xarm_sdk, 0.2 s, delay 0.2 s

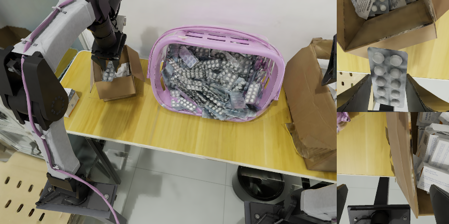R 276 -359 313, 47 -2 -88, -3 -100 0, 87. L 365 267 198, 27 6 -96, -3 -100 -7, 36. Camera -121 17 716, 54 7 -84, 12 -99 0
right.set_servo_cartesian([275.6, -359.2, 313.0, 179.7, -28.2, -1.6])
right.set_gripper_position(850)
left.set_servo_cartesian([365.1, 267.4, 197.6, -175.7, -15.5, -2.7])
left.set_gripper_position(352)

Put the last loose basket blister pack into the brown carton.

right.set_servo_cartesian([275.7, -359.1, 313.3, 179.7, -28.3, -1.6])
left.set_servo_cartesian([420.1, 303.5, 193.6, -174.9, -16.2, 12.5])
left.set_gripper_position(0)
